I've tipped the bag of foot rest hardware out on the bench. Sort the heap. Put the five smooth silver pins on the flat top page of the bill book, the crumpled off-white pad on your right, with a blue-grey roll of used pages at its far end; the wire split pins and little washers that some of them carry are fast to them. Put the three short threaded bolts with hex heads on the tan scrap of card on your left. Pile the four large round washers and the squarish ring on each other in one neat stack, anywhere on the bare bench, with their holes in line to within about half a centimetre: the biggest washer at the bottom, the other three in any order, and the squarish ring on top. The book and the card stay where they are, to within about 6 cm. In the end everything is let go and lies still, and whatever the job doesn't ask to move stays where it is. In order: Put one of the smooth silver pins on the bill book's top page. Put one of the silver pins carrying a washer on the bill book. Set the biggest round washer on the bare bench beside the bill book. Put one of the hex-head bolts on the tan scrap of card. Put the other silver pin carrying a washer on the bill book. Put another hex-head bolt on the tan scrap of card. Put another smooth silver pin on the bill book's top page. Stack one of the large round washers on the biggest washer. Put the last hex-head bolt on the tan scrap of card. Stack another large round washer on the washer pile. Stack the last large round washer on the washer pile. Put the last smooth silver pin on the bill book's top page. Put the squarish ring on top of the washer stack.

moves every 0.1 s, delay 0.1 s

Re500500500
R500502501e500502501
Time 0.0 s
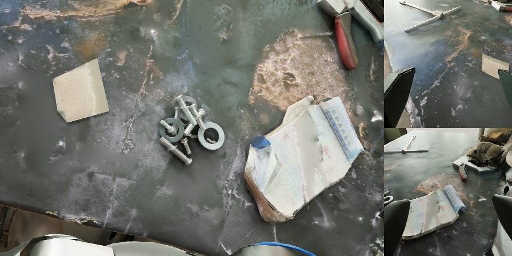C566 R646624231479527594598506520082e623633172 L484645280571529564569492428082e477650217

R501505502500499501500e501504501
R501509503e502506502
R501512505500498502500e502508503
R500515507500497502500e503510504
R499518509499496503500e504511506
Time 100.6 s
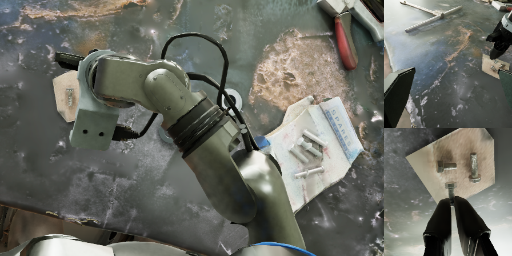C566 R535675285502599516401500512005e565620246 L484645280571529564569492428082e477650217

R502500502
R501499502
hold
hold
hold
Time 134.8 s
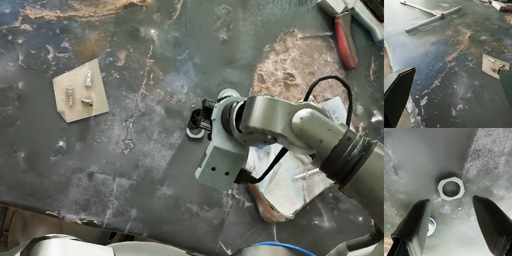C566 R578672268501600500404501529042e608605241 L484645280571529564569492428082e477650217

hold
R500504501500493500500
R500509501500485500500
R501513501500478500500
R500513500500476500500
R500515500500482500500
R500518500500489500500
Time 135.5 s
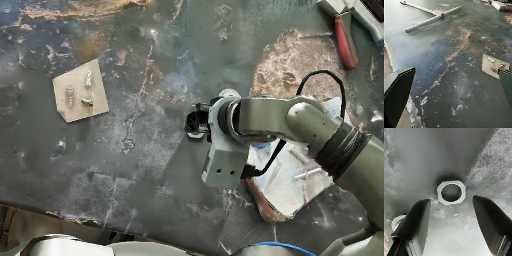C566 R578676269500600500400500505042e608608243 L484645280571529564569492428082e477650217

R500513500500495500500
R499505499
R500503498
R500502498
R500502498499500499460
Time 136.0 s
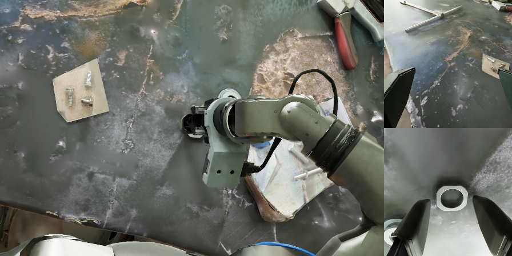C566 R578678269500600501400500501042e608610244 L484645280571529564569492428082e477650217

R500502498499500500460
R500502498499500500472
R500502498500500500473
R500502498499500500473
R500502498499500500473
R500497498
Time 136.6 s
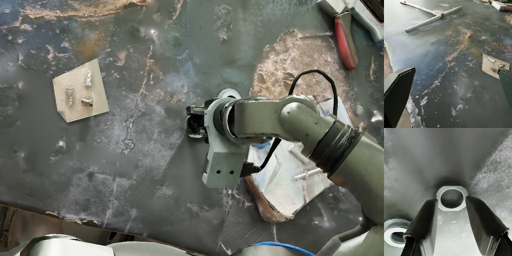C566 R578678270500600501400500501028e608609244 L484645280571529564569492428082e477650217

R500492498
R500482498
R500474500
R499480500
R498490499
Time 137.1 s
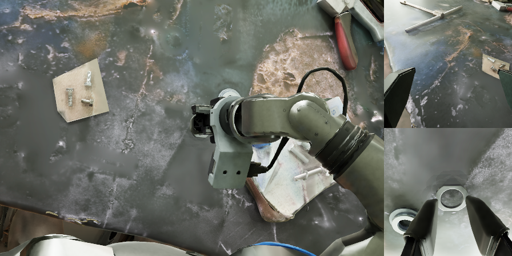C566 R578673269501600501400501501028e608607242 L484645280571529564569492428082e477650217

R499496499
R499497500
R499497500
R499497500
R499498500
hold
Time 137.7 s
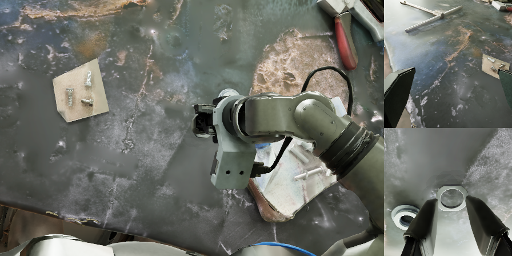C566 R578672269500600500400500501028e608607242 L484645280571529564569492428082e477650217

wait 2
R507495506
R515490511
R523491518
R526496518
R525500517
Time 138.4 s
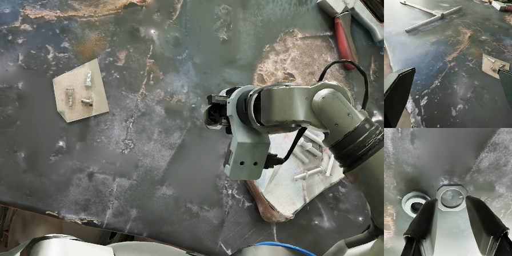C566 R583669273499600500400499501028e609608242 L484645280571529564569492428082e477650217

R519500513
R514504510
R511507508
R510509507
R508507506
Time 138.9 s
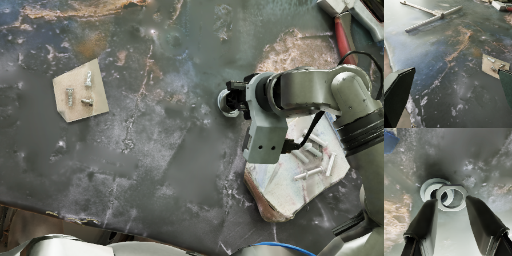C566 R590671278499600500400499502028e610611243 L484645280571529564569492428082e477650217

R506506505
R506506504
R506506504
R505505504
R505505504
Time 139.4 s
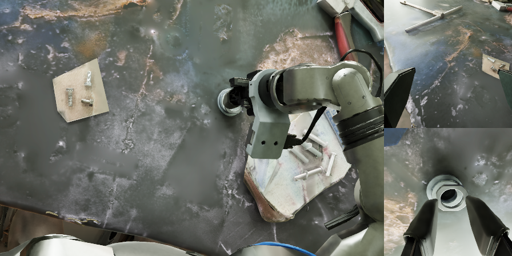C566 R592673280499600500400499502028e610613244 L484645280571529564569492428082e477650217

R504504503
R503503502
R501502501
R501502500
R501502500
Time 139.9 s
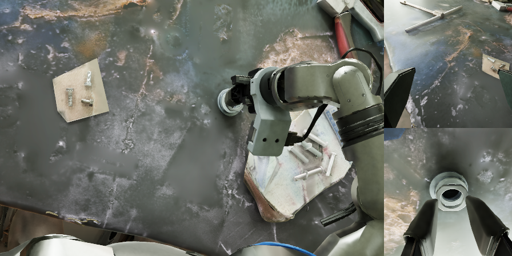C566 R593673280499600500400499501028e610614245 L484645280571529564569492428082e477650217

R501502500
hold
hold
hold
R501502500
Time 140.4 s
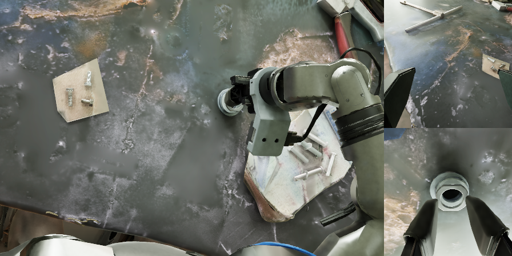C566 R593674280500600500400500501028e610615245 L484645280571529564569492428082e477650217

R501504500
R500503500501500500514
R499501500501500500509
R499500500501501500508
hold
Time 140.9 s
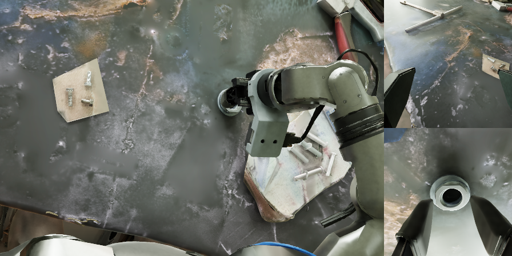C566 R593675280500600500400500501037e610615245 L484645280571529564569492428082e477650217

hold
R502499501
R501490500
R501481500
R505469498500502501500
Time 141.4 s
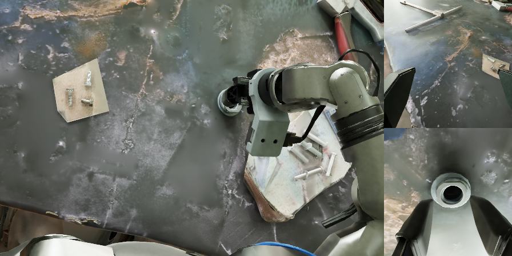C566 R593672281501600502400501501037e610613244 L484645280571529564569492428082e477650217

R509463496499505501500
R518460493499507501500
R523462490498507501500
R518477492498505502500
R507491496498502502500
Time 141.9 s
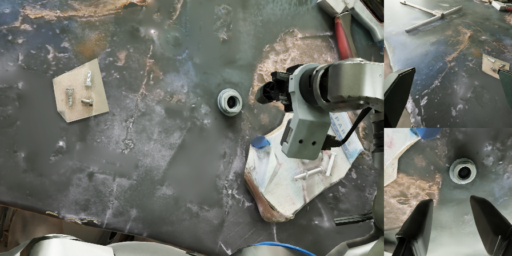C566 R600656279501600502400501509037e609606241 L484645280571529564569492428082e477650217

R502500498
hold
hold
hold
hold
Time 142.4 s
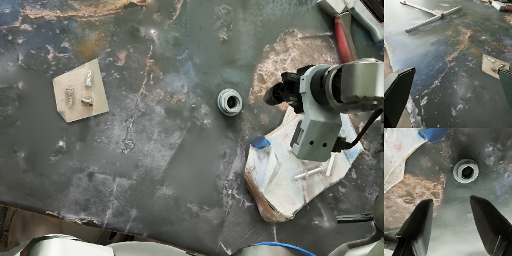C566 R601656278501600501400501509037e609606240 L484645280571529564569492428082e477650217

hold
hold
hold
hold
hold
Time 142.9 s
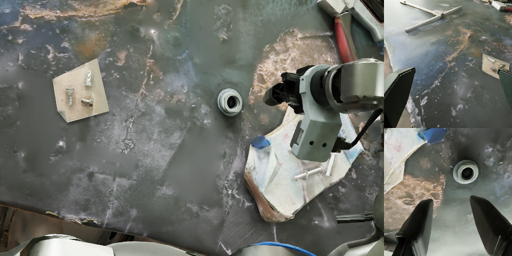C566 R601656278500600501400500510037e610606240 L484645280571529564569492428082e477650217

hold
hold
hold
hold
hold
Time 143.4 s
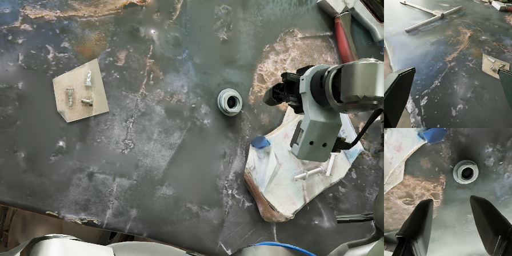C566 R601656278500600501400500510037e610606240 L484645280571529564569492428082e477650217

done
